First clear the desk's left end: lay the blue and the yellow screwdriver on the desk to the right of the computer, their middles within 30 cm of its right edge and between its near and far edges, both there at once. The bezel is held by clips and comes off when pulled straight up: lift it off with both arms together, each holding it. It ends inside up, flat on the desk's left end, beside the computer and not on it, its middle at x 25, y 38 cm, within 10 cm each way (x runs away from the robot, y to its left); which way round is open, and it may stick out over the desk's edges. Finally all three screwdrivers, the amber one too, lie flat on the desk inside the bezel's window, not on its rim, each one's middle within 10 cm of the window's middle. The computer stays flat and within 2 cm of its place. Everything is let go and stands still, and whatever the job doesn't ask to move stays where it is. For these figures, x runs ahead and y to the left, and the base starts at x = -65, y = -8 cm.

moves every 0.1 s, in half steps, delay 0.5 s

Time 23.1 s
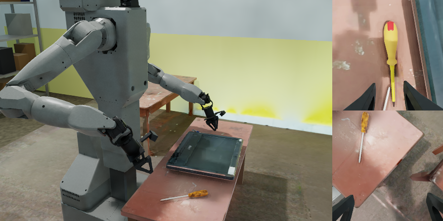C520 R486652508551584519536500407089e356596531 L587705721538591481454501411035e468620763 E500562

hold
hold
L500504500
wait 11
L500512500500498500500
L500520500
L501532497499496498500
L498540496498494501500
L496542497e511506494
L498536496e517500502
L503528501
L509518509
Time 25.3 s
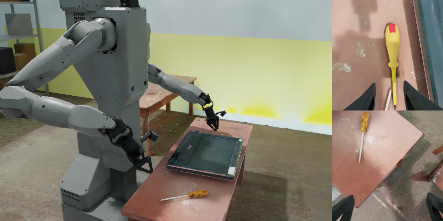C520 R486652508551584519536500407089e356596531 L588707721539590481455501411035e469621762 E500562

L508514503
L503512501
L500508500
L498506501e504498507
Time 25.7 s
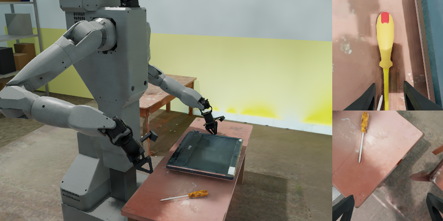C520 R486652508551584519536500407089e356596531 L585715719537591481456499410035e470622760 E500562

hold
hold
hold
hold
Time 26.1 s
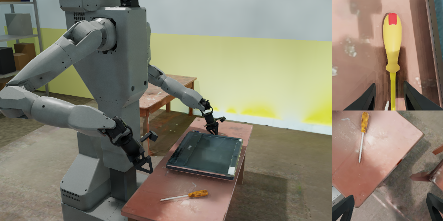C520 R486652508551584519536500407089e356596531 L587716720538591482457500410035e472622760 E500562

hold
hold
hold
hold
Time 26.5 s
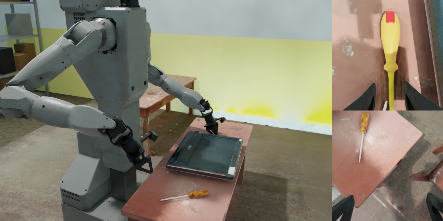C520 R486652508551584519536500407089e356596531 L587717720538590481456500410035e472622760 E500562

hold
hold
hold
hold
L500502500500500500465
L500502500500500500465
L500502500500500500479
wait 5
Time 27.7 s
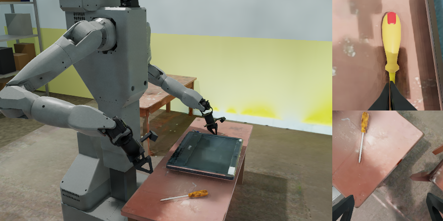C520 R486652508551584519536500407089e356596531 L587717720538590481456500410000e472621760 E500562

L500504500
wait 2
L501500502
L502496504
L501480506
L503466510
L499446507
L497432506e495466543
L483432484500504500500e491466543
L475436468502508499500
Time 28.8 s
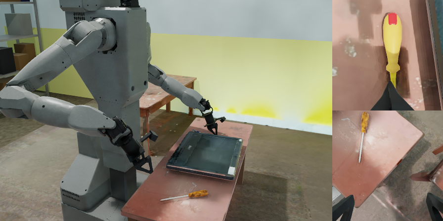C520 R486652508551584519536500407089e356596531 L587715721538590481457500410000e472620761 E500562

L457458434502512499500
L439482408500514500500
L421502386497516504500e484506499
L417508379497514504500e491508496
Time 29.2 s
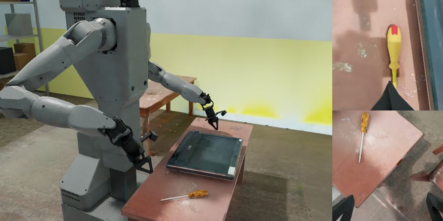C520 R486652508551584519536500407089e356596531 L587702720538590481457499410000e470617766 E500562

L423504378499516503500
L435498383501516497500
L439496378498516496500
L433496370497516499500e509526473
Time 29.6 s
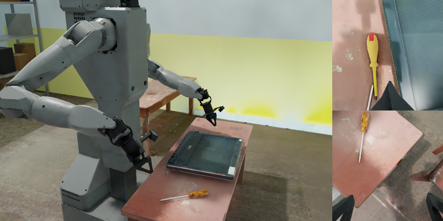C520 R486652508551584519536500407089e356596531 L578695705538590479449501414000e468615768 E500562

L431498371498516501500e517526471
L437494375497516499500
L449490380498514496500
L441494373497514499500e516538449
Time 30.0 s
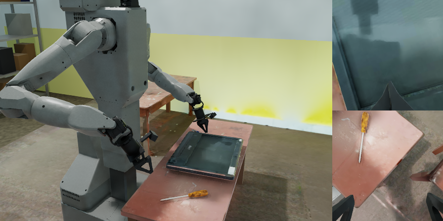C520 R486652508551584519536500407089e356596531 L563696682535590476440502420000e466618765 E500562

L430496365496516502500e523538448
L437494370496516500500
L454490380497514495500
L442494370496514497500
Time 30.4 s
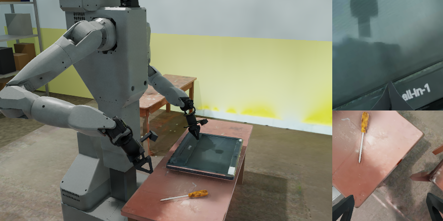C520 R486652508551584519536500407089e356596531 L549696659533591473432503427000e467623758 E500562

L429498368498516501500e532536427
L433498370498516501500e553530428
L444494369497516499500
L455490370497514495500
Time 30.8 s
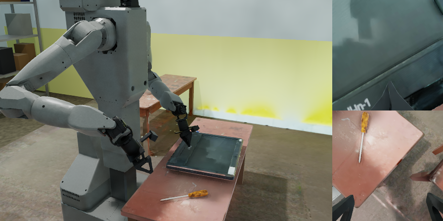C520 R486652508551584519536500407089e356596531 L535696635529590468424501435000e469630747 E500562

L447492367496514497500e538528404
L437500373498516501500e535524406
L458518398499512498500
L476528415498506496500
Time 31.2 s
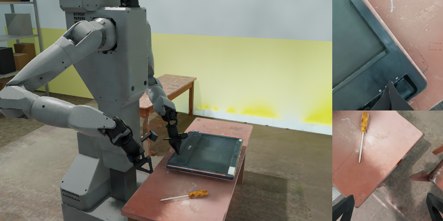C520 R486652508551584519536500407089e356596531 L518697611523591466417500445000e474636733 E500562

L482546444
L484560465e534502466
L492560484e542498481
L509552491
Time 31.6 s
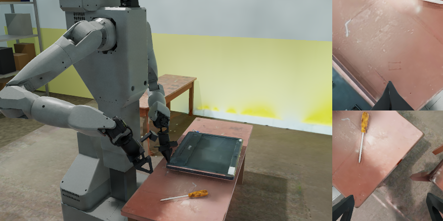C520 R486652508551584519536500407089e356596531 L505698589520591463412500453000e479640717 E500562

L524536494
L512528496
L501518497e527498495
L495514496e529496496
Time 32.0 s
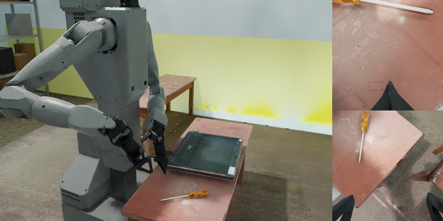C520 R486652508551584519536500407089e356596531 L499709581517591462411498455000e481641708 E500562

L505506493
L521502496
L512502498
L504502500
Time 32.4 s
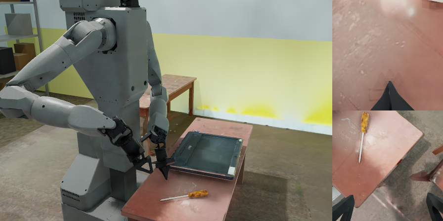C520 R486652508551584519536500407089e356596531 L502715581520591463411501454000e486641707 E500562

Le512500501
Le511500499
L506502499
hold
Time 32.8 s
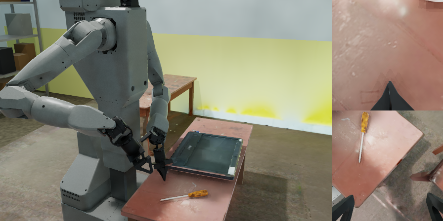C520 R486652508551584519536500407089e356596531 L501715580519591462411500454000e488640706 E500562

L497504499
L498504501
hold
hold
